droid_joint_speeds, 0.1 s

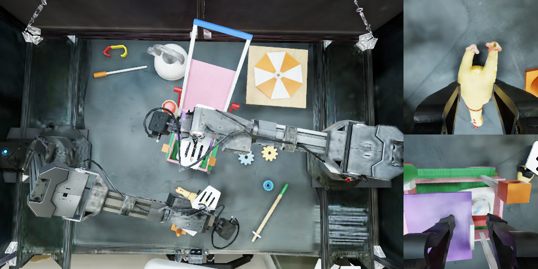R joints -10 23 -25 8 92 7, 39 0 188, -14 1 -99, -95 27 14, 37. L joints -17 36 -13 0 66 13, -146 0 12, 0 0 -100, -85 53 0, 29. Camera 11 3 855, 8 -1 -100, 1 -100 2

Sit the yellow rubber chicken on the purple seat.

[0.00, -0.01, 0.01, 0.00, 0.00, 0.00, 0.37, 0.00, 0.00, -0.01, 0.00, 0.02, 0.00, 0.60]
